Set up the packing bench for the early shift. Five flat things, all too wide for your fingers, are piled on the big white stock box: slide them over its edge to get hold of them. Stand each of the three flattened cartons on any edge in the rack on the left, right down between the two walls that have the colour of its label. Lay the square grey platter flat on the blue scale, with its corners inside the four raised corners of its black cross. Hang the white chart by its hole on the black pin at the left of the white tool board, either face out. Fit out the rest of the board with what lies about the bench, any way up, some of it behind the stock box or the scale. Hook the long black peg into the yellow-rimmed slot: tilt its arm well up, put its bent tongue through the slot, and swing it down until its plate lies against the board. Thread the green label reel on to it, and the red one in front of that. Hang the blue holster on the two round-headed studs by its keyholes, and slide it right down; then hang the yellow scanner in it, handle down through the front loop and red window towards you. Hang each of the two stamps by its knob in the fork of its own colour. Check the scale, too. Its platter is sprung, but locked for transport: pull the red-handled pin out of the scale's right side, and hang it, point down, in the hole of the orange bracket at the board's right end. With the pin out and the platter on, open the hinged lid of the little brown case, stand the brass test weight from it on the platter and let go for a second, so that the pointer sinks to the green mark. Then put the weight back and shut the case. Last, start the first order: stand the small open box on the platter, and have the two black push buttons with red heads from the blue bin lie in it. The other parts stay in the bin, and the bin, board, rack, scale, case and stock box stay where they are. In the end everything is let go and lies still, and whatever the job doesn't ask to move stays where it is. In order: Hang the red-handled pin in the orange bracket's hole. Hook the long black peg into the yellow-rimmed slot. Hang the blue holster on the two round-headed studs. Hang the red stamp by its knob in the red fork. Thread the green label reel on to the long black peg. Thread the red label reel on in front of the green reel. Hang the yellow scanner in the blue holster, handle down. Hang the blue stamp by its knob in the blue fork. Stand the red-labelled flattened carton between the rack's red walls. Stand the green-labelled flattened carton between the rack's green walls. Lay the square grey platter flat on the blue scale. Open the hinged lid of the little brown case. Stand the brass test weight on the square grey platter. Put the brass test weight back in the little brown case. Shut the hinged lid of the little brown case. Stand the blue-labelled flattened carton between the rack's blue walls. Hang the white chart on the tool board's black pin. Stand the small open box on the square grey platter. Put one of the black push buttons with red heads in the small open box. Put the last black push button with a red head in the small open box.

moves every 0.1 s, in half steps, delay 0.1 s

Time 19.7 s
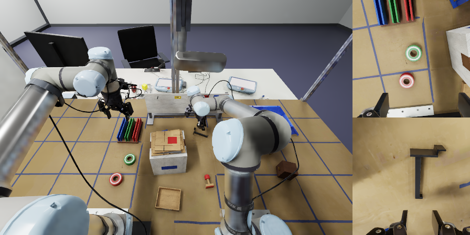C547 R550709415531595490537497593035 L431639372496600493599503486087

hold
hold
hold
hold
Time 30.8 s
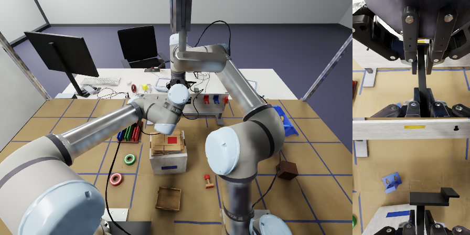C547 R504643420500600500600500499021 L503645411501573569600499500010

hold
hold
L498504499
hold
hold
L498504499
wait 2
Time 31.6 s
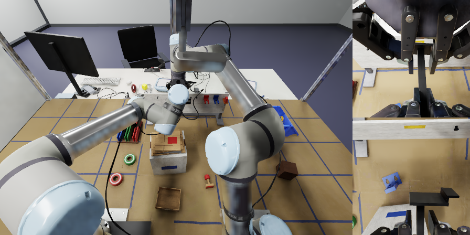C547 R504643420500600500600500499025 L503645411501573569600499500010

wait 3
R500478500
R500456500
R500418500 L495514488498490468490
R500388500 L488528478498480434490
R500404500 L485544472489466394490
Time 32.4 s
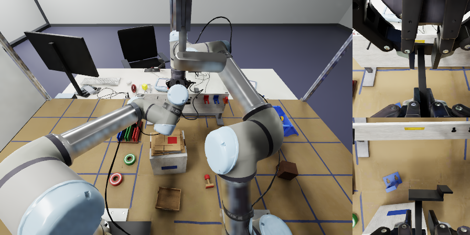C547 R504638420500600500600500499025 L503646411502573569600496501010

R501430498 L480556472482458368490
R499460497 L486562497462452353490
R499480497 L489564521447452348490
R498492499 L500560563424452354490
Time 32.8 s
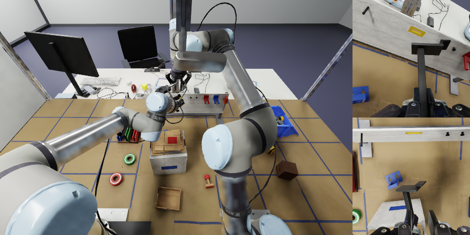C547 R504629420500600500600500499025 L501652409524570567588456515010

L508556598408456359490
L516548620396460373490
L519536635391464387490
L519524626398472406490
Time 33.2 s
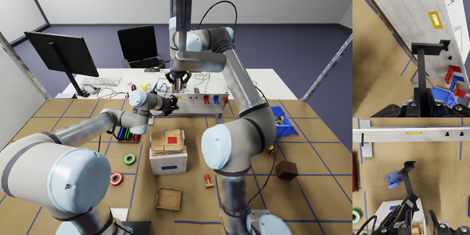C547 R504628420500600500600500499025 L502660419558565550538425554010

L518516615407478422490
L514510588429484442490
L511506566446488457490
L508504542466492474490
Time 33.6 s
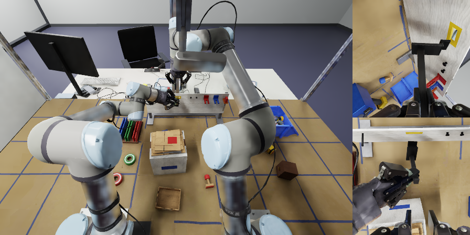C547 R504628420500600500600500499025 L505662433575557533507444583010

L505502525479496485490
L503502513488498492490
L501502507493498496490
hold
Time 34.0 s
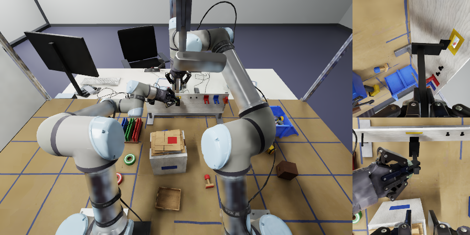C547 R504628420500600500600500499025 L505663437579554528501453588010

hold
hold
hold
hold
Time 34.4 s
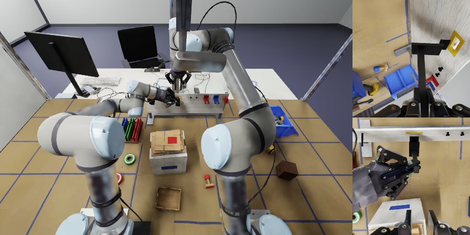C547 R504628420500600500600500499025 L505663437579554528500455589010

hold
L499496502502500496490
L496492504503498495490
L496490507504498493490
L495492509501498494490
L496496512
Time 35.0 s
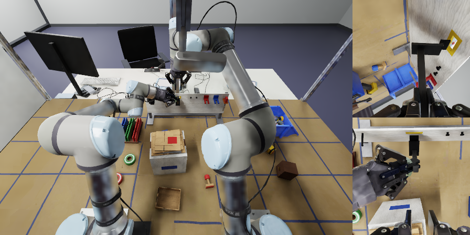C547 R504628420500600500600500499025 L505662438580553529498454589010

L497498514
L500498513
L500498509
L500500504
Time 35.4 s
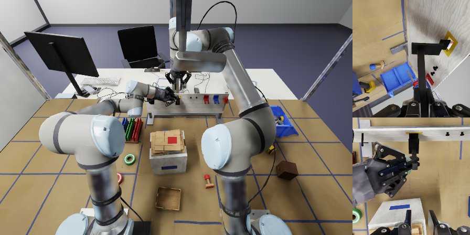C547 R504628420500600500600500499025 L505662439581551529497454589010

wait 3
L500498504
L500496509
L499496511507500499490
L501498512512500499490
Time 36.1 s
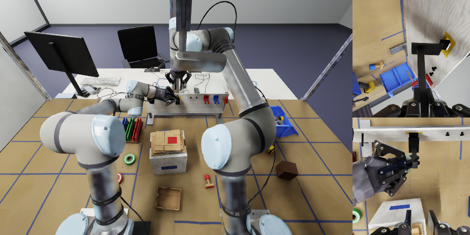C547 R504628420500600500600500499025 L505661440581551529497454589010

L500506504527500500490
L501516498538500499490
L500528491550500498490
L500534487556500499490
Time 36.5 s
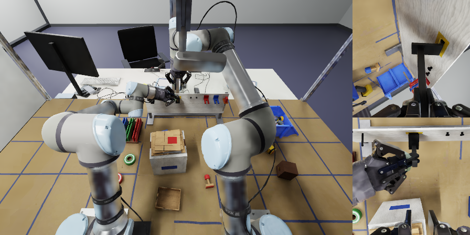C547 R504628420500600500600500499025 L505662441581548534497446584010

L501538485561500499490
L501540485563500500490
L500542487563500500490
L501542489563500500490
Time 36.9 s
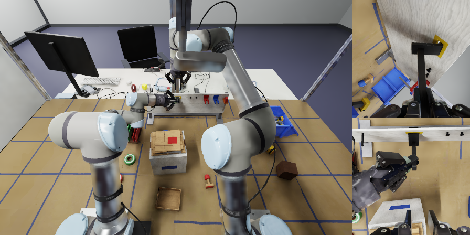C547 R504628420500600500600500499025 L505666440581538544497427569010

L500544491563500500490
L501544494563500500490
L500544496563500500490
L501546498563498500490
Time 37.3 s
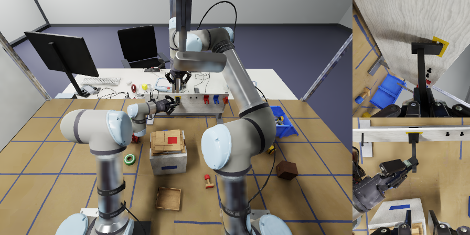C547 R504628420500600500600500499025 L505671439581525553497412547010

L499546502564498499490
L501542503565500499490
L501532503549500500490
L500522500534500499490
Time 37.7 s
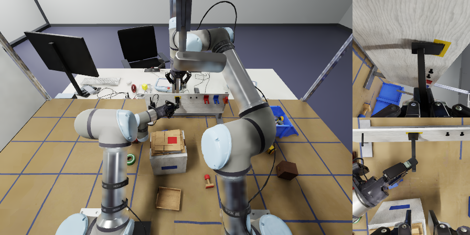C547 R504628420500600500600500499025 L505677439581510558496403523010

L500514500520500501490
L500506500509500500490
hold
hold
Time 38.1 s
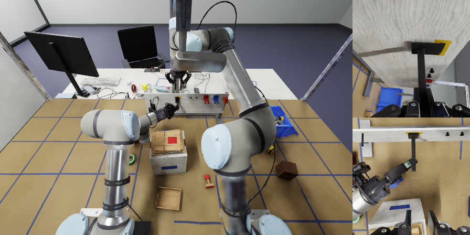C547 R504628420500600500600500499025 L505679440581504558496401512010

hold
hold
hold
L501500498500500500516
L501500498500500500516
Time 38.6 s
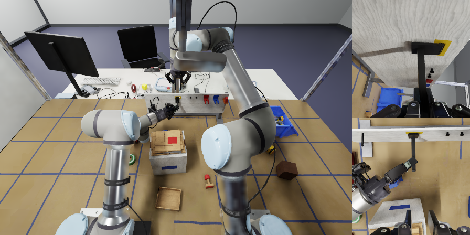C547 R504628420500600500600500499025 L505679440581504558496401512010

L501500498500500500516
L501500498500500500516
L501500498500500500515
hold
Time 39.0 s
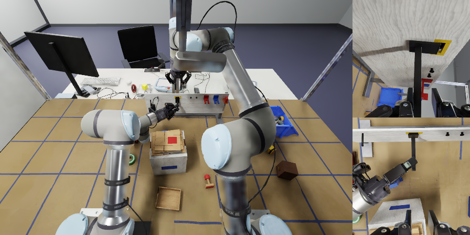C547 R504628420500600500600500499025 L505679439581504558496401512026

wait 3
L479498487
L462498474
L437494457
L416492444501502503500
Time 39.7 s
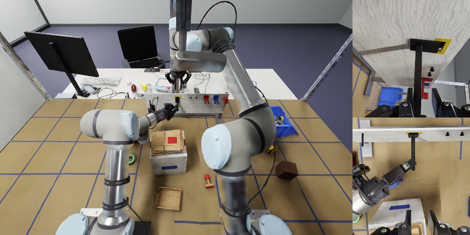C547 R504628420500600500600500499025 L503679438581504558496401512026

R495522497498496499540 L405486439497506514500
R488542494496494500540 L399480438495510524500
R472588488491488500540 L395470447490514542500
R475576487492490498540 L400466445487518547500
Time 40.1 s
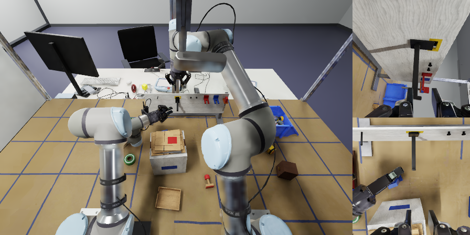C547 R504631420500600499600500500031 L492678431582509557502401513026

R464606482489486499530 L398460453486520554500
R471582486492490498516 L403462444485524555500
R463612481489484499500 L397460446484524559500
R471588486491488500500 L402460441484526559500
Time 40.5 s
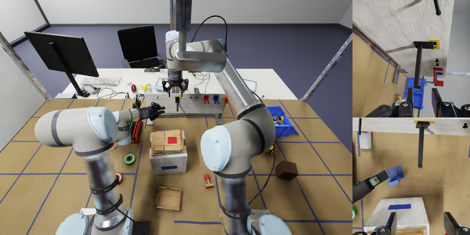C547 R500642418501600495600499505066 L480673426582529550524404517026

R463620481487484498500 L385454435480528571500
R470596485489488499500 L396458436481528564500
R460624482487484498500 L369444422476534582500
R453648478486480497500 L342430409473540598500
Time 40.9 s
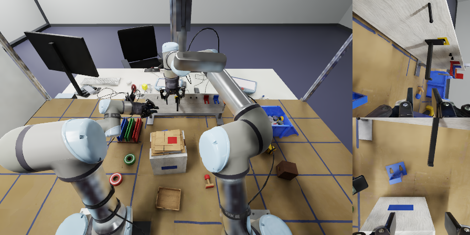C547 R496654416502600490599499510067 L470669422576550541546413520026

R444676474481476497500 L319418397468546612500
R437698470479474496500 L299408387465552621500
R438698471479474496500 L296402385465552623500
R440692472479476496500 L301402388465550619500
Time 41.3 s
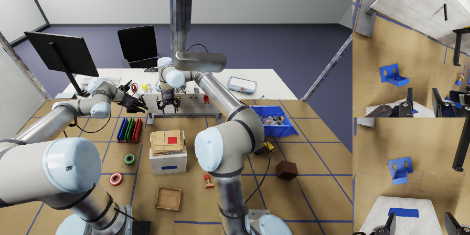C547 R490674414504599484598499519067 L451662414554580524579441518026

R451656477483480498500 L329412404469542601500
R461624480487484498500 L355424422475536584500
R473580486491490500500 L391442445482526563500
R484548492496494500500 L421456462488520546500
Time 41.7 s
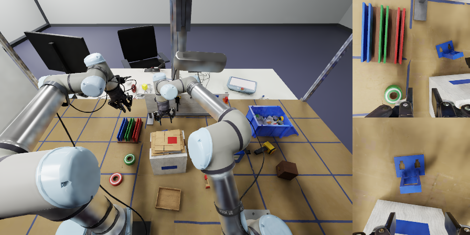C547 R484694411507597477596499528067 L430652402516599505598483507026

R491526495 L451472477492512529500
R495512497 L471482487496506516500
R496506498 L486490493498504508500
R498504499 L493494496
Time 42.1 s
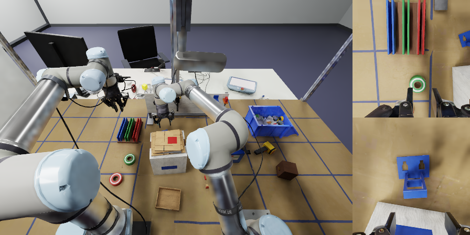C547 R483698410508597476595500530067 L422648398502600501600498501026

L496496498
hold
hold
hold
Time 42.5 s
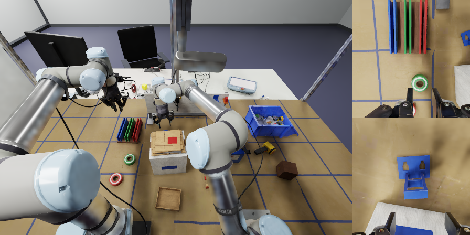C547 R482699410508597476595500530067 L422648398500600500600500500026

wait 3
R496516504498498499500
R493534510498496499500
R491558513498494499500
R487576516500492500500
R492586512500492500500
R496592504500494500500
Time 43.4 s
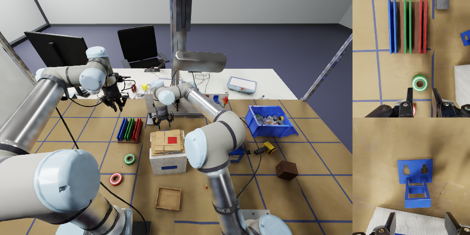C547 R481705411508597475595500532067 L422648398501600500600499500026

R500584496
R502574492
R503560490
R503550490
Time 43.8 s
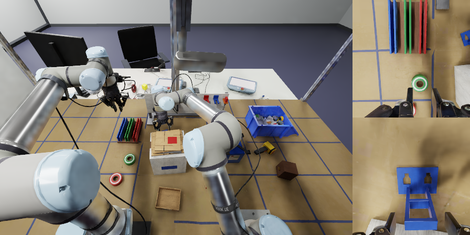C547 R481715411509596475594500534067 L422648398501600500600499500026

R504536493
R503522495
R502514496501500498460
R501506498501500498460
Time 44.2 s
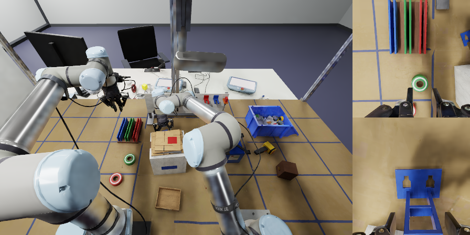C547 R481720410509596475594500534067 L422648398501600500600499500026

R500504500500500500460
hold
R500502500500500500460
R500500500500500500460
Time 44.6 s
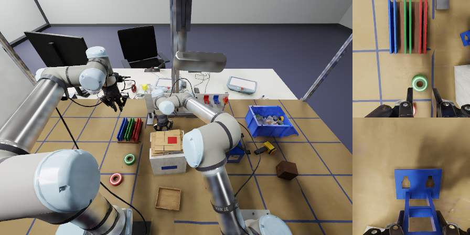C547 R481720410509596475594500534042 L422648398501600500600499500026

R500500500500500500460
R502500501500500500460
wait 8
R500478500
R500454500
R510414503506500501490
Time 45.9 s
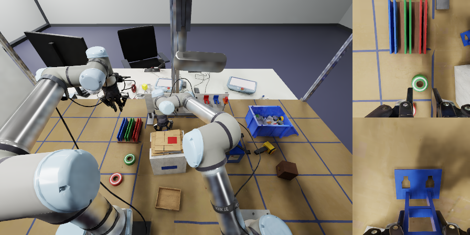C547 R481720410509596475594500534042 L422648398501600500600499500026

R521376508514502503490
R563374523541508507490
R603386536566514511490
R646410552592520517490
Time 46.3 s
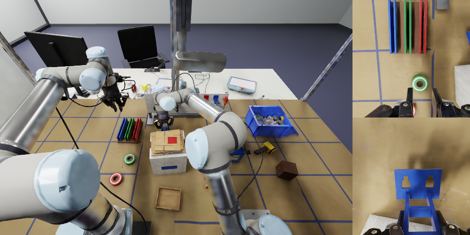C547 R484709411508598482594499533042 L422648398501600500600499500026

R679426563611524520490
R694432573623528522490
R701430577631530524490
R693418584640530524490
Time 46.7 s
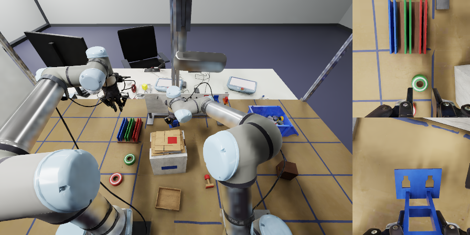C547 R502700419501598521597494523042 L422648398501600500600499500026

R687404588647530525490
R663386589649530524490
R644370591654530524490
R618372577639526521490
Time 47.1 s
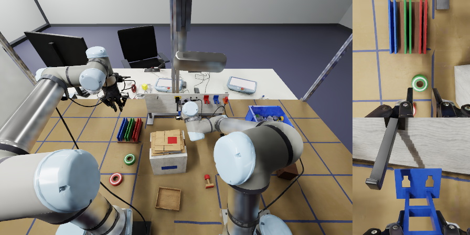C547 R518694429497579562599495511042 L422648398501600500600499500026

R595382564623524518490
R572404543597518513490
R553428524569514510490
R534454508542508506490
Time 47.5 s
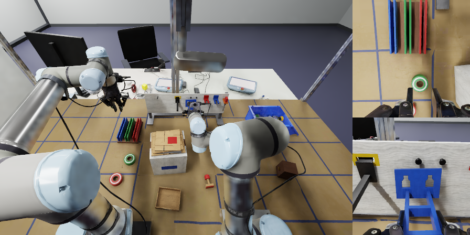C547 R529682438499544590600499501042 L422648398501600500600499500026

R519476503521504502490
R511488501511502501490
R506494501
R504496500
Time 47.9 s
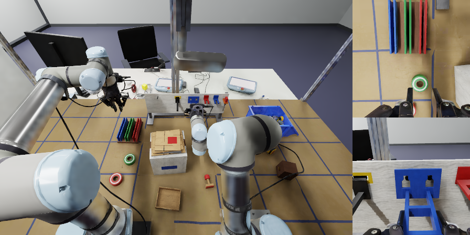C547 R532678438501531595600500499042 L422648398501600500600499500026

hold
hold
hold
hold
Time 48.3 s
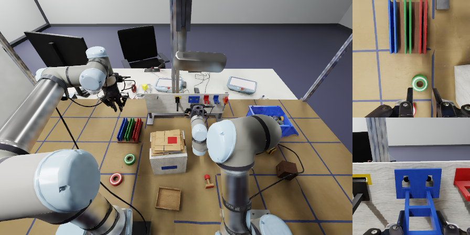C547 R532678438501530595600500499042 L422648398501600500600499500026

hold
R500502504
R501502507498500499490
R501500512
R501500516
R500500518
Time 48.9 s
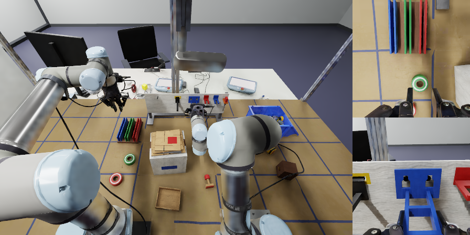C547 R532678439501531595600500498042 L422648398501600500600499500026

R499500520
R498500521
R498500521
R498500517
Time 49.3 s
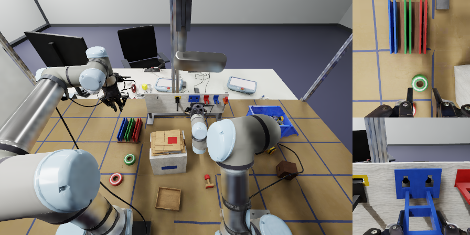C547 R532678441502531595600500498042 L422648398501600500600499500026

R498500513
R498500508
R500500504
hold
